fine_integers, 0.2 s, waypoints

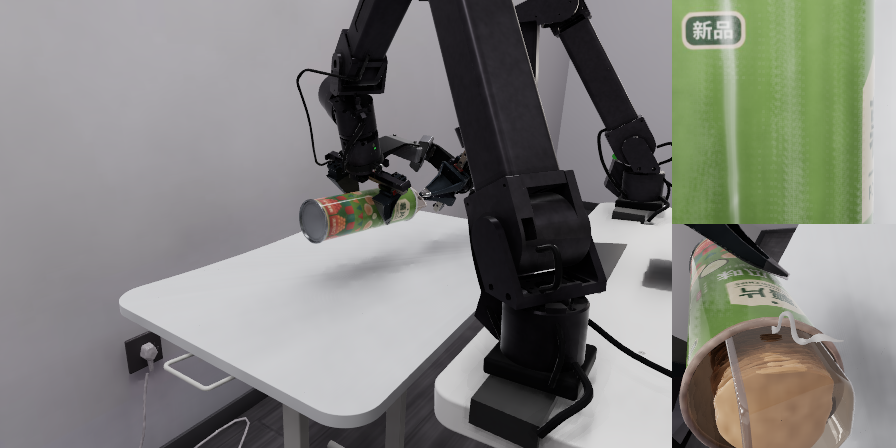R 307 -101 112, 29 93 -21, 48 -33 -81, 3. L 346 15 104, 6 -38 -92, -96 22 -16, 69. Camera -77 667 326, 58 -76 -30, -80 -60 0
30707,-10134,11244,-18052,-2656,-6402,312,34636,1516,10413,17778,-23005,5158,6882

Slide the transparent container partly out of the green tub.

30001,-12882,11052,-18149,-2459,-6124,0,34710,2170,10187,18008,-23110,4928,5660
